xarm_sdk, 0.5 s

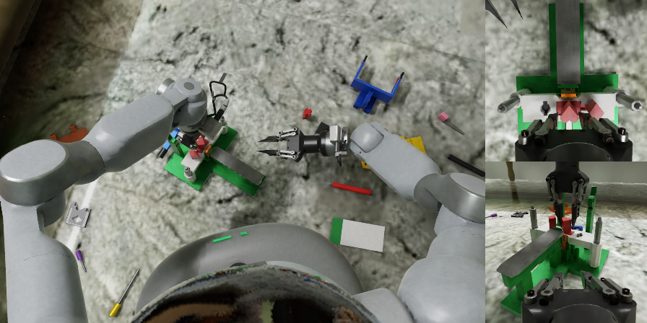R 431 -123 92, 26 87 -41, 96 -28 1, 26. L 476 44 100, 0 -1 -100, -72 70 -1, 31. Camera 115 -5 1261, 24 -5 -97, -20 -98 0
right.set_servo_cartesian([430.8, -123.1, 92.0, 178.3, -65.6, 75.5])
right.set_gripper_position(230)
left.set_servo_cartesian([475.7, 44.2, 100.1, -179.4, -0.3, -134.3])
left.set_gripper_position(273)

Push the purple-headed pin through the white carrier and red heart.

right.set_servo_cartesian([430.5, -122.9, 91.9, 178.4, -65.6, 75.4])
right.set_gripper_position(225)
left.set_servo_cartesian([476.2, 46.8, 137.4, -179.6, -0.2, -134.2])
left.set_gripper_position(260)
